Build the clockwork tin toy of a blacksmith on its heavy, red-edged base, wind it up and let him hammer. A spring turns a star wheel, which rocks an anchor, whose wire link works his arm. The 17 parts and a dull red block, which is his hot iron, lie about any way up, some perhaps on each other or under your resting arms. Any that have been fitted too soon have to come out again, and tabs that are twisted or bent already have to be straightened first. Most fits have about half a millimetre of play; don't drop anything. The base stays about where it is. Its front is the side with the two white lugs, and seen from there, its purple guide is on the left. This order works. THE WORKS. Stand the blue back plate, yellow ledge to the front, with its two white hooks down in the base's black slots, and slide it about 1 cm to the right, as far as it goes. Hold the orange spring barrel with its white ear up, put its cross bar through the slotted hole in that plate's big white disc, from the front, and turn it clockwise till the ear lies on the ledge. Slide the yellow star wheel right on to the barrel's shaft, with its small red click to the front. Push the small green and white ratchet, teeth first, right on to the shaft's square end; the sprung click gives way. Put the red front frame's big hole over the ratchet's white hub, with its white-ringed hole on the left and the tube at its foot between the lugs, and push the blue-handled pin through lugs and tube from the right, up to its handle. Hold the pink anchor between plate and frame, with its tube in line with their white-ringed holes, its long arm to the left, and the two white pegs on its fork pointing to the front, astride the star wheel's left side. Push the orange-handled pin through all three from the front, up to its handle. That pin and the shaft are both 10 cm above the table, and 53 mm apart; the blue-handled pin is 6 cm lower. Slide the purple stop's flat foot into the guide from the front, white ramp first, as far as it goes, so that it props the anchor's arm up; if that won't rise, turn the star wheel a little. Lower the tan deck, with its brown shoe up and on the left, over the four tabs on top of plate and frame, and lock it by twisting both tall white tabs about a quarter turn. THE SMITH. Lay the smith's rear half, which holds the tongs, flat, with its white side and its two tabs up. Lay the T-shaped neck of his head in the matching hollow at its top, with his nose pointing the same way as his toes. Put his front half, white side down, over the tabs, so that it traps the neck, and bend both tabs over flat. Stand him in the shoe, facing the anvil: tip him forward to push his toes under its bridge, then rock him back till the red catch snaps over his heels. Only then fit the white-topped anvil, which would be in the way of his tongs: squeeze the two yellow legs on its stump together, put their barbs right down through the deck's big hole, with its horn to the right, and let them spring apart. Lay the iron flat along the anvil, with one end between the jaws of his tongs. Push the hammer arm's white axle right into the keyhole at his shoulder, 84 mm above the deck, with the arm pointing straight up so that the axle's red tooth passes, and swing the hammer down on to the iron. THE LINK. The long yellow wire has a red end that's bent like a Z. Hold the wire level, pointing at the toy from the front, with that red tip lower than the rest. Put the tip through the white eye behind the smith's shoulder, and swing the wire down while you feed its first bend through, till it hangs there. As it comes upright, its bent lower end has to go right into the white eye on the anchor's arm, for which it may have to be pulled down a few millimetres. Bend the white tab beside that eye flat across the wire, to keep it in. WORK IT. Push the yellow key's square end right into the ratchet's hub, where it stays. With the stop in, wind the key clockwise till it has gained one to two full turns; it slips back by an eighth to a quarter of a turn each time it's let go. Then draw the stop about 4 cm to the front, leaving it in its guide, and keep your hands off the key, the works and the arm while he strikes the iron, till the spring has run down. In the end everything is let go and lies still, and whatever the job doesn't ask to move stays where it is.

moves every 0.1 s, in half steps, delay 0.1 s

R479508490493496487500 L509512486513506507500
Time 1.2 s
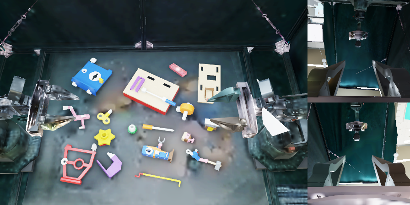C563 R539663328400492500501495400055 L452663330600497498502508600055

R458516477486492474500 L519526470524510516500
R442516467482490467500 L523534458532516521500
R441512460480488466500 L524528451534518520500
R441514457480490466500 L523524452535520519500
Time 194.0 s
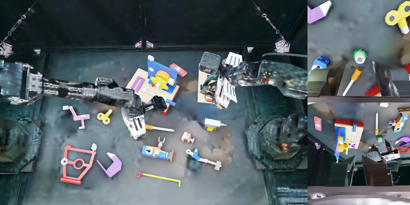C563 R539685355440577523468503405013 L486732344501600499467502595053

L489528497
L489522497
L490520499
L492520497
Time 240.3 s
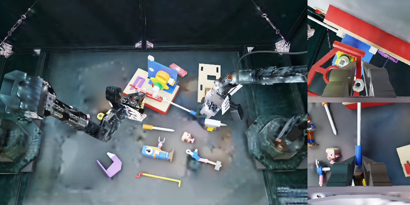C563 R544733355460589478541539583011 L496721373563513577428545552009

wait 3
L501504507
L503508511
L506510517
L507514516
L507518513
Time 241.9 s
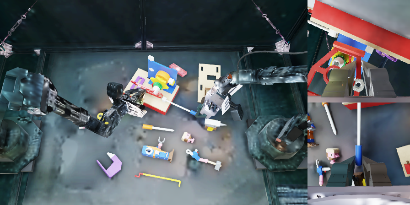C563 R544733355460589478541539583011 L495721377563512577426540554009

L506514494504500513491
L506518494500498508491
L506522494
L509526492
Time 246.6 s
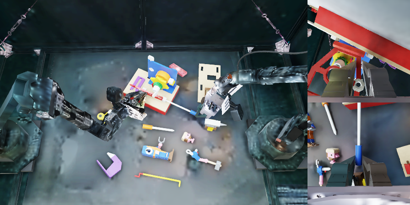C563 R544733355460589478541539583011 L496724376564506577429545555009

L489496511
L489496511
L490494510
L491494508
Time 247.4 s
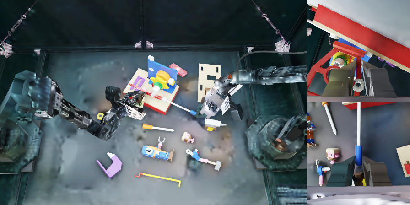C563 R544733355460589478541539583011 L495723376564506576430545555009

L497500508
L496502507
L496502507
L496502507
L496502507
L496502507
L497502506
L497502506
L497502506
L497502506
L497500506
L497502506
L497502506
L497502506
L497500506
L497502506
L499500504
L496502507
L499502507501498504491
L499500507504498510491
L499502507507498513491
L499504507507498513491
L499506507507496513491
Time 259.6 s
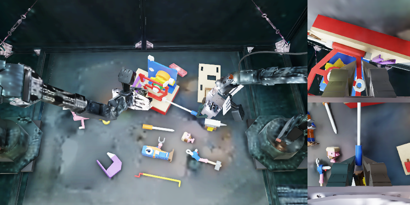C563 R545732355460589478541539583011 L498725379554550568416532543009

L504496516
L504496516
L506496514
L503496514
L503496514
L503496514
L503496514
L503496514
L503496514
L503496514
L503496514
L504496513
L503496514
L503496514
L504496513
L503496514
L503496514
L501496516501500496491
L498496516
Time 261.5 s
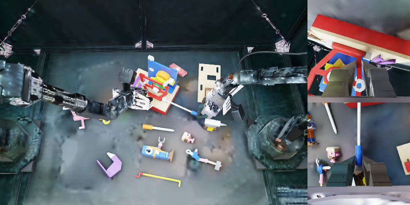C563 R545732355460589478541539583011 L498725379554551567416532543009

L497496514
L496496513
L496496513
L496496513
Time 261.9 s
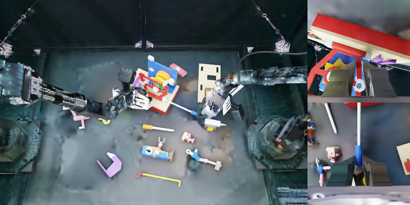C563 R545732355460589478541539583011 L498725379555550567416533544009

L499496510
L503496509
L501496510
L501498510
L499498510
L499498510
L499498510
L501498510
L501498510
L501498510
L499498510
L499498510
L499498510
L501498510
L501498510
L498496513503496500491
L497494514506492503491
L497494517504492501491
L496494518504494499491
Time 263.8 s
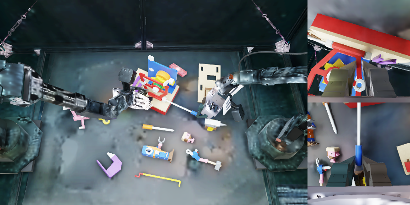C563 R545732355460589478541539583011 L498725379554551567416532543009

L496494518503494500491
L497492520504492499491
L497492520504492499491
L496494521506494500491
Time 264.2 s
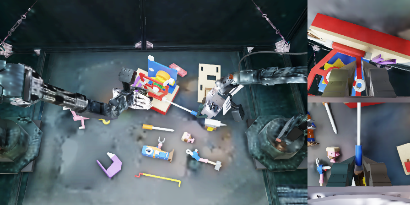C563 R545732355460589478541539583011 L498725379553551568415532542009

L497494520506494500491
L494494520506494500491
L496494521504496499491
L497494520
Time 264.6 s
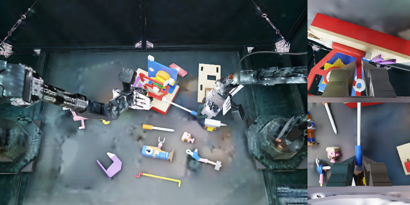C563 R545732355460589478541539583011 L498725379552551568415532542009

L497492520
L497494520
L497492520504496499491
L497492520504496499491
L497492520504496499491
L497492520
L497494520
L497492520504496499491
L497494520
L497492520
L498492516
L500494511503498497491
L501496507503500497491
L500498503501502499491
L501500501
L506498500501502499491
L506498500
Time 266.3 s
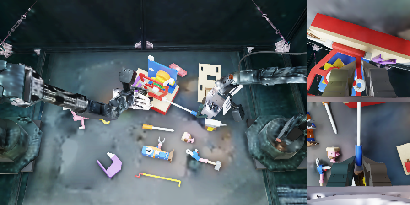C563 R545732355460589478541539582011 L498725379553550568415532543009

L507496501
L507496504
L506496506
L504496510
L504494510
L504494510
L503496509
L503496509
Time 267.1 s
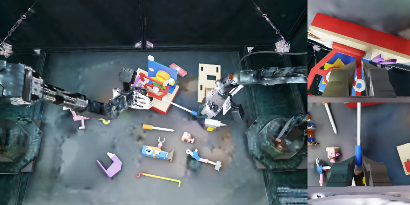C563 R545732355460589478541539582011 L498725380554550568416532543009

L504496507
L503496509
L503496509
L503496509
L503496509
L503496509
L503496509
L503496509
L503496509
L503496509
R497502503 L503496509
R494500503 L503496509
R490500504 L503496509
R486500508 L503496509
R483498508 L503496509
R482496510 L503496509
R480498511 L503496509
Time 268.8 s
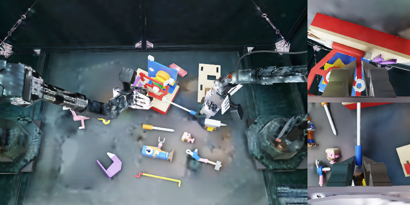C563 R544733355461589477541539582011 L498725380554550568416532543009

R479498510 L503496509
R477496511 L503496509
R477498511 L503496509
R482496510 L503496509
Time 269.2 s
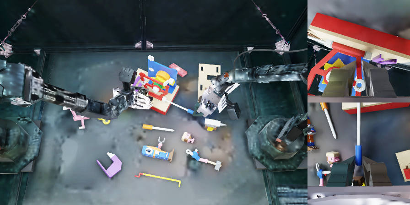C563 R542733357461589477541539582011 L498725380554550568416532543009

R486496508 L503496509
R487496507 L503496506
R487496507 L503496506
R487494507 L503496509
R487494507 L503496509
R489494506 L503496506
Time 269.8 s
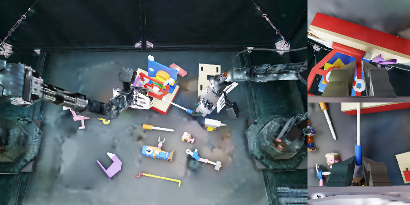C563 R541733357462589477541539582011 L498725380554550568416532543009

R491494506 L501496507
R496496501 L501496507
L501496507
L501496507
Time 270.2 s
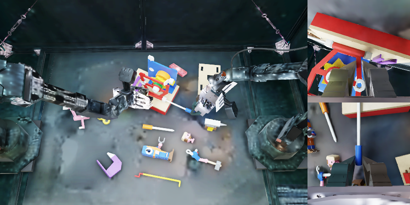C563 R540733358461589477541539582011 L498725380554550568416532543009

L501496507
L501496507
L501496507
R489500506 L503496506
R477500511 L501496504
R470500515 L501498504
R469502514 L501498501500502500491
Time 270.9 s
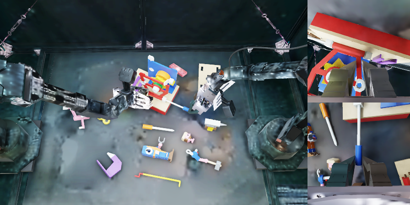C563 R537732359460589478541539582011 L498725380554550568416532543009

R470504515
R472504514 L501496504
R473502513 L501498504
R477502511
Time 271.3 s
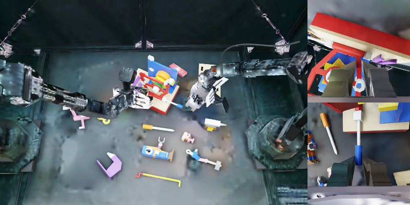C563 R532732362460589478541539583011 L498725380554551567416532543009

R479502510 L501498504
R479502510
R486502508
R490502507
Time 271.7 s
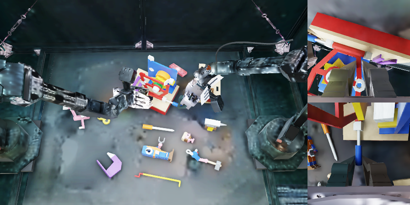C563 R528732364460589478541539583011 L498725380554551567416532543009

R489502506
R490502504
R490502504
R487500507
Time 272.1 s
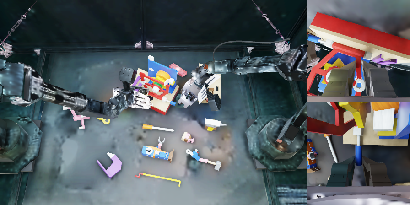C563 R526732365460589477541539582011 L498725380554551567416532543009

R487500507 L501498504
R490500507 L501498504
R491500506
R491500506
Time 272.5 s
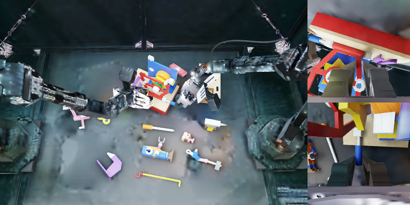C563 R526732365461589477541539582011 L498725380554551567416532543009

R491500506
R491500506
R491500506
R491500506
R491500506
R491500506
R491500506
R491500506
R491500506
R491500506
R491500506 L500500503501500499508
R491500506 L500500500
R491500506
R491500506
R491500506
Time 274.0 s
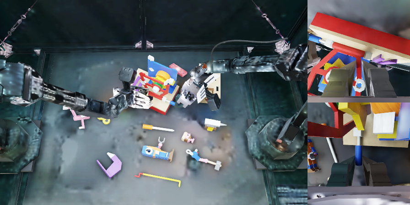C563 R526732365461589477541539582011 L498725380554551567416533543010

R491500506
R491500506
R491500506
R491500506
R491500506
R491500506
R491500506
R491500506
R491500506
R491500506
R487496510497502503490
R483494511493502504490
R480496514489502508490
R477496514486504511490
R489496508490502507490
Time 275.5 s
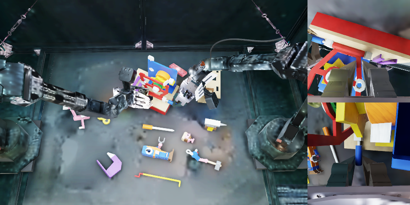C563 R524732366459587473540544580011 L498725380554551567416533543010

R496496504494502503490
R499498504
R499498504
R499496504
R499498504
R499496504
R500498503
R500498503
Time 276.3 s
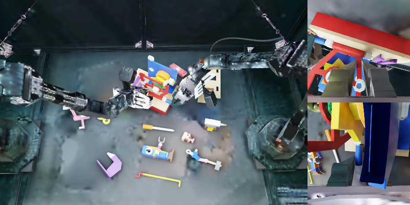C563 R523732366458585470539547579011 L498725380554551567416533543010

hold
hold
R500496503
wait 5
R496498504497500503490 L500500503
R493498504493500504490 L501500504
R491498506490500507490 L503500503
R489496506489502508490 L503500503
R490498507494502506490 L503500503
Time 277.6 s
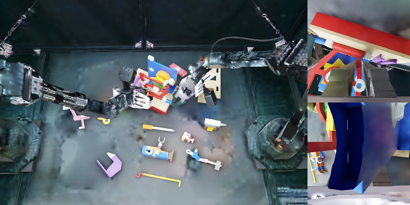C563 R522732366456583465538552576011 L498725380554551567416533543010

R493498504 L503500503
R493498504 L503500503
R493498504 L503500503
R493498504 L503500503
R494496503 L503500503
R497498503 L503500503
R496498501 L503500503
R497498503 L503500503
R497498503 L503500503
R496498501 L503500503
R497498503 L503500503
R497498503 L503500503
R497498503 L503500503
R497498503 L503500503
R493498504497500503490 L503500503
R490498507493500504490 L503500503
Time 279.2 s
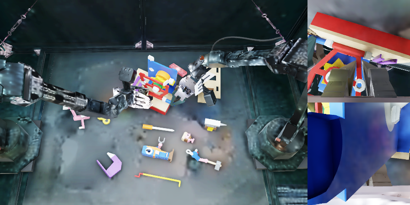C563 R522732367455581463538555575011 L498725380554551567416533543010

R490498507496500504490 L503500503
R491498506 L503500503
R491498506 L503500503
R490500507 L503500503
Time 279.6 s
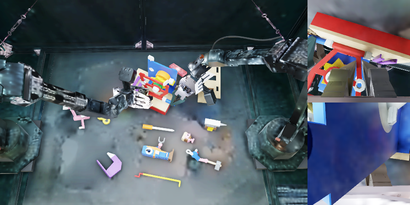C563 R522732367454580461537557573011 L498725380554551567416533543010

R490498507 L503500503
R490498507 L503500503
R490498507 L503500503
R490498507 L503500503
R490498507 L503500503
R490498507 L503500503
R490498507 L503500503
R490498507 L503500503
R490498507 L503500503
R496500504501502501514 L501500501499500501490
R500500500500500500512 L501500501496500501490
R500500500501500499508 L503500503494500503491
R503504500 L503500503493500504491
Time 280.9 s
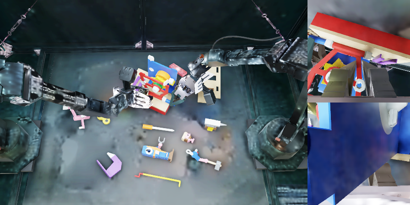C563 R521732367454579461536558573021 L498725380554552566416532543009

R503504500
R503504500
R503504500
R503504500
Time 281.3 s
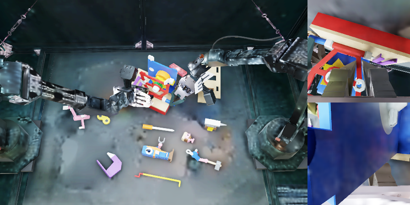C563 R521732367454579461537558573021 L498725380553555565415532542009

R503504500
R503504500
R503504500
R503504500
R503504500
R503504500
R503504500
R503504500
R503504500
R503504500
R503504500 L501500501500500500514
R503504500 L501498501501500499510
R503504500 L503498500501502499507
R503504500 L507496496
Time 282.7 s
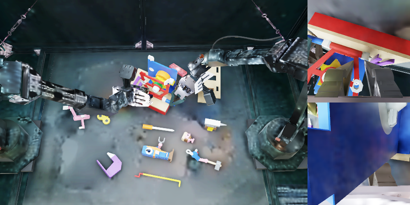C563 R521732367454579461537558573021 L497726381552555565415532541020

R503504500 L507496496
R503504500 L507496496
R503504500 L507496496
R503504500 L504496496
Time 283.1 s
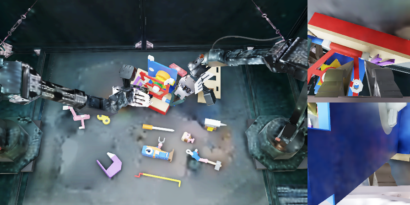C563 R521732367454579461537558573021 L497726381552555565415532542020

R503504500 L504496496
R503504500 L504498496
R503504500 L506496494
R503504500 L504498496
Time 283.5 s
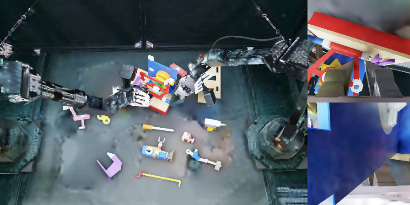C563 R521732367454579461537558573021 L498726381553555565415532542020

R503504500 L504498496
R503504500 L504498496
R503504500 L503498494
R503504500 L503498494
R503504500 L504498496
R517480511 L486482474500500500506
R534456523 L471464453500500500506
R532430519503496500500 L482456448492504491500
R530430496503490497500 L503460452485510484500
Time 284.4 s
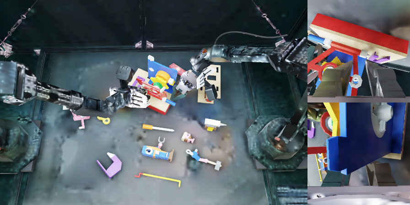C563 R523726371451579463537557573021 L495723378552555565415533541025

R520440480503486497500 L514468461480512483500
R513460462510474499500 L524470462476514481500
R509476449516464499500 L531470463472516477500
R505490439520458500500 L531466466468516476500
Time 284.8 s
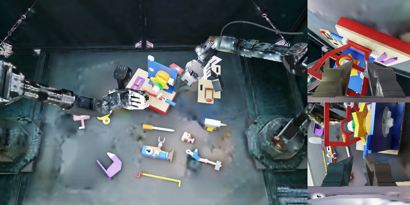C563 R524714371452580464531554578021 L498718371562557554421547540025

R501498432521454502500 L527464465465516479500
R502504436521454502500 L522464459462518481500
R505506436521456502500 L520462458462518481500
R508508436521456502500 L513460456462518487500
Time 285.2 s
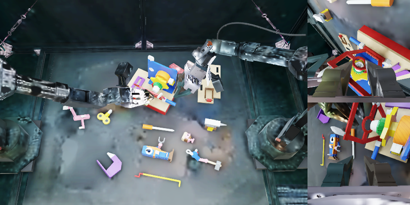C563 R523710364456582464509544589021 L502714365573559535432565533025

R509510438520456503500 L506460455462520490500
R513514436520456503500 L500456452459518493500
R516516436520456500500 L496456453459516495500
R516518436520456500500 L483458455460516503500
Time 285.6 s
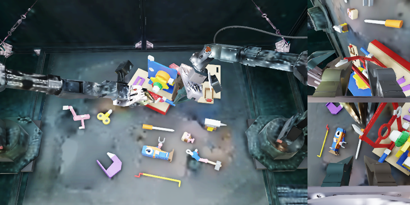C563 R521708358458584465487533594021 L502710359578561516437575523025

R517520438520456500500 L473462456465518507500
R520520438520456500500 L464464460465516512500
R522518439520456500500 L456466461463512517500
R522518439521454502500 L448470467466510520500
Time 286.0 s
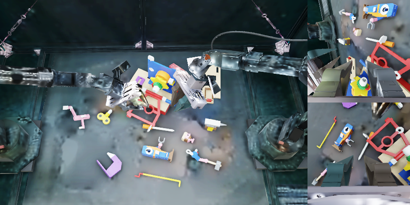C563 R521706350461586466462518591021 L496705351574567491433574505025

R522520442521456502500 L442472470469508522500
R523520444521456502500 L435476474471504528500
R526520444518456502500 L431476478473502529500
R527520445520454503500 L425480484476500532500
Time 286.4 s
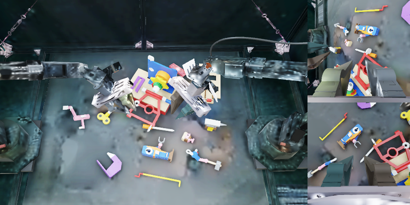C563 R521704342463587468441504581021 L485703347562575475422562493025

R526520446521454502500 L424480488479498535500
R527520448521456502500 L424486497481496538500
R527518448521456502500 L424490502484494538500
R529520449520454503500 L426502511484490538500
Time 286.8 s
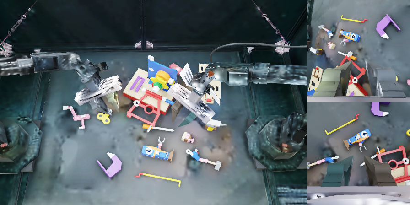C563 R521703335464588470424491564021 L471702346544583466410541483025

R529520452521454504500 L431510521487488538500
R529522455520458503500 L440526531487490535500
R527522456518460502500 L446538536486490534500
R527522465517468500500 L462538532487492527500
